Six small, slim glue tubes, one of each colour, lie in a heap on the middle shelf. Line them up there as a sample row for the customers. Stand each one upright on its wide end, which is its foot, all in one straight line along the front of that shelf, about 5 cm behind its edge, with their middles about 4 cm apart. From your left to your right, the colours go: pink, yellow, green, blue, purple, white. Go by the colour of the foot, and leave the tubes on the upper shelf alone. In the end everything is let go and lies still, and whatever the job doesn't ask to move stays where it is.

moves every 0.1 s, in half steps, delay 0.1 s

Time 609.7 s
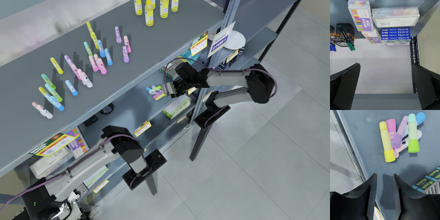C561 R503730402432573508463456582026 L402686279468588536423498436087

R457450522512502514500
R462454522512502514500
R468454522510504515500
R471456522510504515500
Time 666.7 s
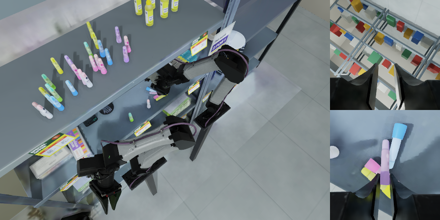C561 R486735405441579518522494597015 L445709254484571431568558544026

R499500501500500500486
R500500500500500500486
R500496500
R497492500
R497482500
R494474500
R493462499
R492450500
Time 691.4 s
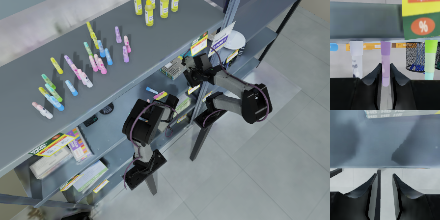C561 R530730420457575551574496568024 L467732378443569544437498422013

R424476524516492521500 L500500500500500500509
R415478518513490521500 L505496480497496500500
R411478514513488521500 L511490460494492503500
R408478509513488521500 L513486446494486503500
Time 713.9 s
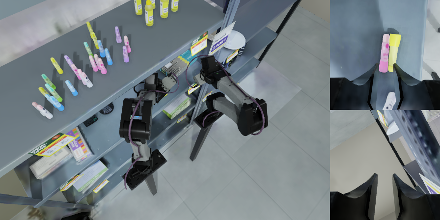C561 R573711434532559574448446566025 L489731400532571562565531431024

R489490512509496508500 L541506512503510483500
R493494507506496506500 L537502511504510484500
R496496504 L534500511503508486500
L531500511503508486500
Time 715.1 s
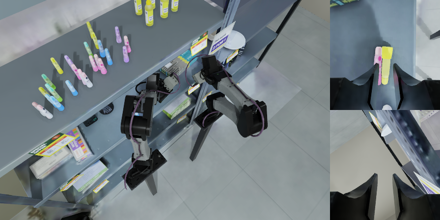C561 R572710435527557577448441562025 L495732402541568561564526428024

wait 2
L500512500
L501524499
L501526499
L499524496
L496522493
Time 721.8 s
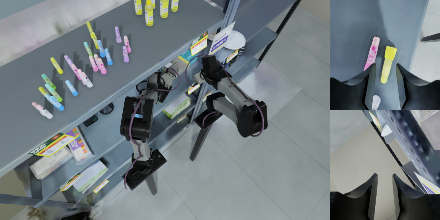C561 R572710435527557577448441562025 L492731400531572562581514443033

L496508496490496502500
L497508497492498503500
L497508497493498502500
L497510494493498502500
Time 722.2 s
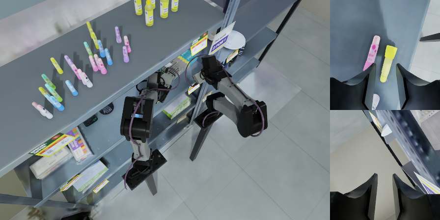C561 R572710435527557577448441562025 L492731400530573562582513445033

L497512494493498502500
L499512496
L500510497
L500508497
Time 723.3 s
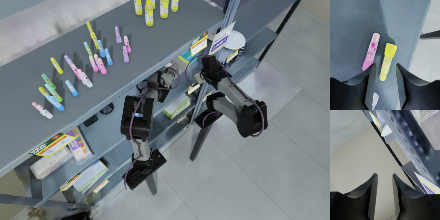C561 R572710435527557577448441562025 L492733399528575560583512445033

L504536504
L502532507
L500522506
L499518501
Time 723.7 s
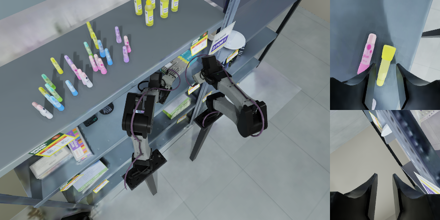C561 R572710435527557577448441562025 L493737400528576558583511445033

L499514501504498501493
L499512499503498500493
L499510499
L499508499
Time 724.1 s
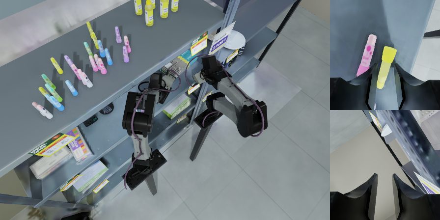C561 R572710435527557577448441562025 L493738400528576559583512445027

L499508499
L499508499
L499506496503500500473
L499504496501500501473
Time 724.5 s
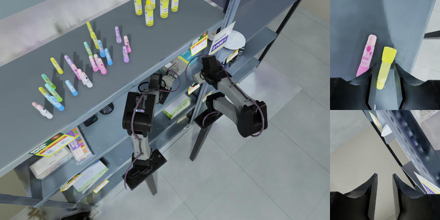C561 R572710435527557577448441562025 L493738400528575559583512446020

L499504496500500500487
L499504496499500501487
L500504494499500501487
L500500494
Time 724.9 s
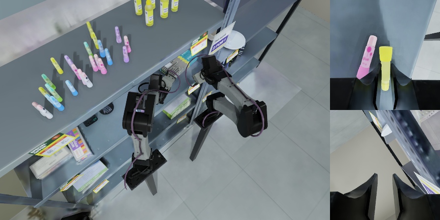C561 R572710435527557577448441562025 L493739401528575560583513446014

L500496494
L501486493
L501478493
L500466492
L501452490
L503454494
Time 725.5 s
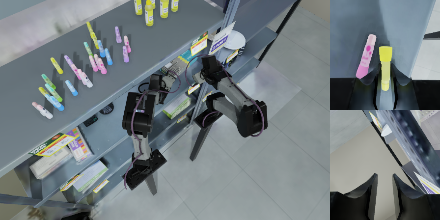C561 R572710435527557577448441562025 L492739399527576559583512446014

L504454504
L503458511
L503458514506500497490
L503456517508500497490
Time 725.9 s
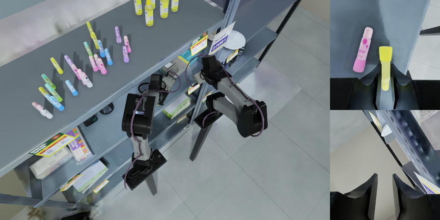C561 R572710435527557577448441562025 L492738397527578557583511446014

L503456520508500497490
L503460517508500497490
L503474511
L501492501
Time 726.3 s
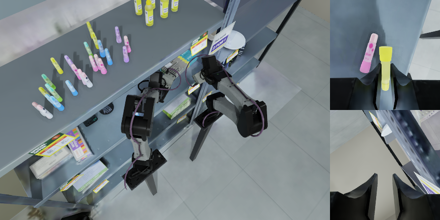C561 R572710435527557577448441562025 L493733400527575560583513446014

L500504497
L501504499
L503502500
hold
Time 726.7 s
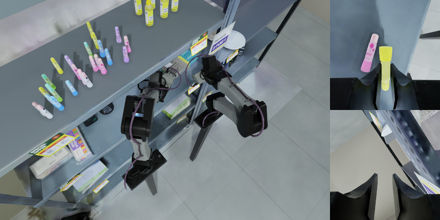C561 R572710435527557577448441562025 L493732399527575560583513446014

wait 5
L490500485495506514490
L480498469491508530490
L471488458491512541490
L467476454492516548490
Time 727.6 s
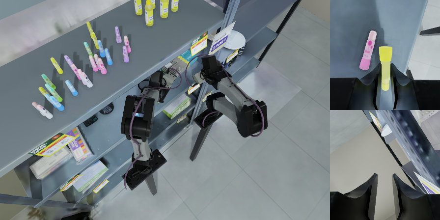C561 R572710435527557577448441562025 L492733397525578557581514444014

L461464457495518551490
L455460460495518554490
L453462457494518555490
L450464454493518557490
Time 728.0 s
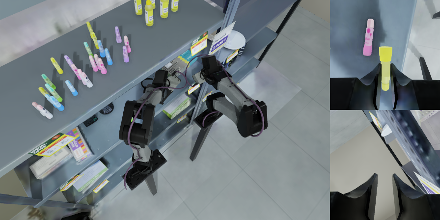C561 R572710435527557577448441562025 L491727392516583553572527436014

L444464454493518557490
L438464454491518558490
L434462456490518557490
L434460456490518557490
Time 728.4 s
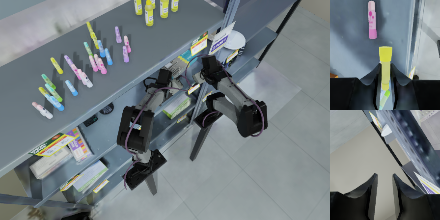C561 R572710435527557577448441562025 L486722386503586550558540429014

L433462455490520557490
L434464453490520557490
L430470452488520555490
L428478448484520557490
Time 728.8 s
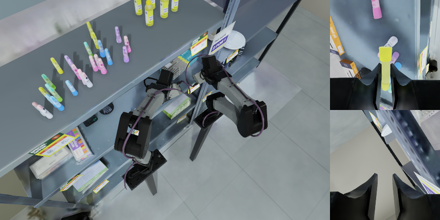C561 R572710435527557577448441562025 L480716381490587548542548423014

L424488443481520557490
L422496436477520558490
L421504429474520558490
L421502429473520560490
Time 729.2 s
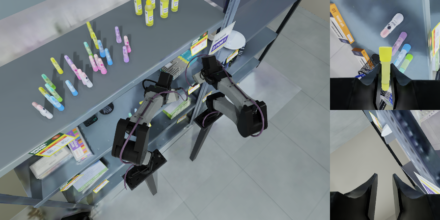C561 R572710435527557577448441562025 L473713376477586547525551418014

L421500429473520560490
L421498432473520560490
L422498434471520559490
L424498435471522559490
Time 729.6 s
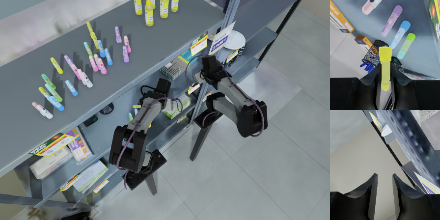C561 R572710435527557577448441562025 L465712369465583543507548413014

L427500438471522559490
L427502440473522557490
L431508450473520557490
L434514459474520556490
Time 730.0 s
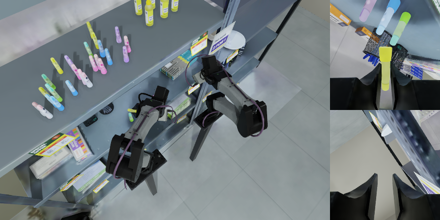C561 R572710435527557577448441562025 L458712362454579541488540409014

L440524473476520554490
L445528485480522553490
L452530498481522551490
L455532506483522553490
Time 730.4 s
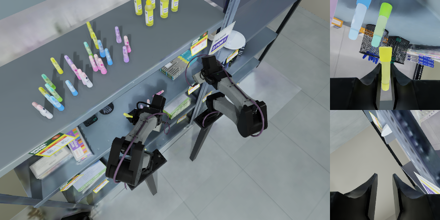C561 R572710435527557577448441562025 L452718358444574538472526408014

L458538506481520548490
L460542501481516546490
L469526498487512537490
L474520498491508530490
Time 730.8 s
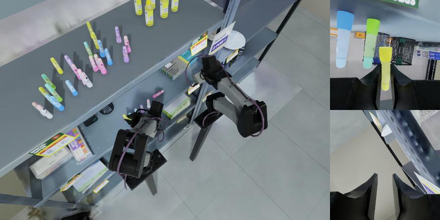C561 R572710435527557577448441562025 L449726359437568537459512410014

L477516495492502526490
L476522488489500523490
L476522482488498521490
L476512479490498521490
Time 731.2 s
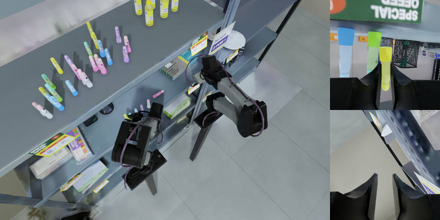C561 R572710435527557577448441562025 L448730361436566538455509411014

L476510476492498520490
L475512474490498519490
L475516471489496520490
L475518471488496519490
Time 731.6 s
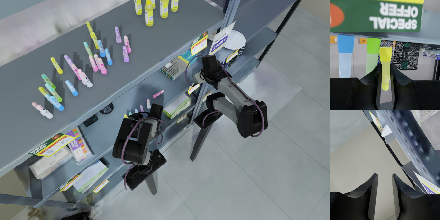C561 R572710435527557577448441562025 L448732362435566539455508411014

L477514472488496519490
L477506472490496519490
L477502472492496517490
L477500472492496517490
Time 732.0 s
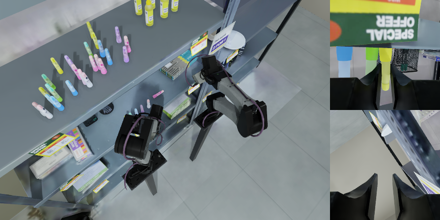C561 R572710435527557577448441562025 L448734362435566538455506411014

L478502471490496519490
L477502469490496519490
L480500475492498517490
L487496485495498511490
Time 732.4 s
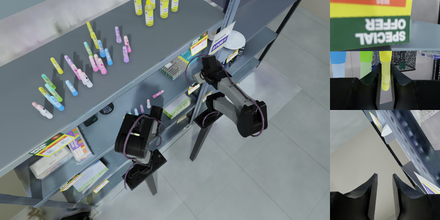C561 R572710435527557577448441562025 L447734359432564536456503410014

L493496493496500507490
L496498499
hold
hold
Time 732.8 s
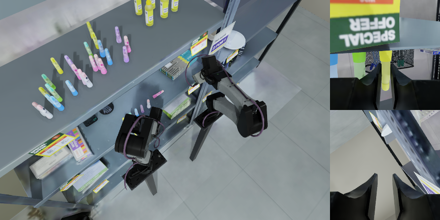C561 R572710435527557577448441562025 L445734358430562534456500410014

hold
hold
R521502498499512499500 L501500499501500499514
R541506495496522499500 L501500499501500499512
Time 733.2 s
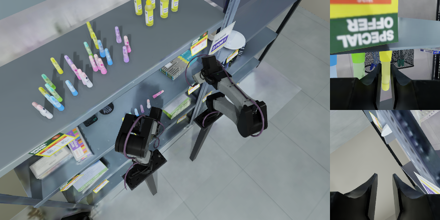C561 R572710435528557577448441562025 L445734358429562534456499410014

R568506490493534499500 L508496477499494499510
R579502487496540499500 L515492456496488501500
R582498484497542500500 L530482454501486499500
R578494486497540500500 L543470464508486497500
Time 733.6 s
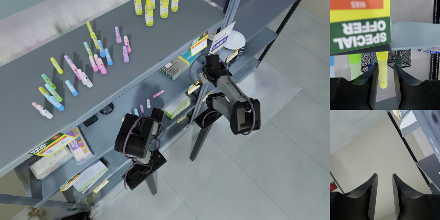C561 R583714432543562566460448575025 L446734355429562532457497410025

R573486487500538500500 L544460484522482491500
R568478493504536499500 L541460492531476488500
R541470506511522500500 L532466498535470487500
R519466515514510500500 L530470504537466485500
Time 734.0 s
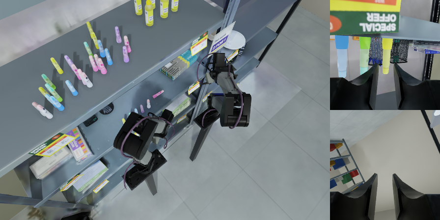C561 R595717426556566550477455586025 L454730354430562536462509408025

R506464520516502498500 L526476505537464485500
R503464520516502498500 L523478508538464484500
R505466518516502498500 L521480510538464484500
R505466518516502498500 L521480510538464484500
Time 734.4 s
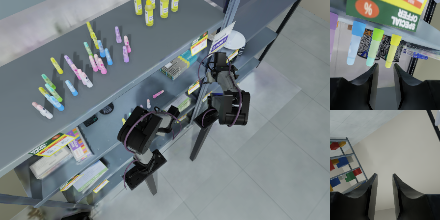C561 R596717426557566549479454587025 L459728357430561536478530407025

R505472515513502498500 L523482511538466484500
R504482510508502500500 L524482512538466484500
R501492504 L523484514537466485500
L524484515537466485500
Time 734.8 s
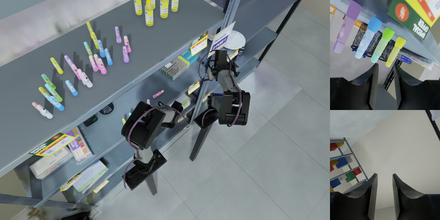C561 R597713429558563552480450584025 L462727360430561537497549413025

L524484515537466485500
L524484512537466485500
L524484515538464484500
L524486515538464487500
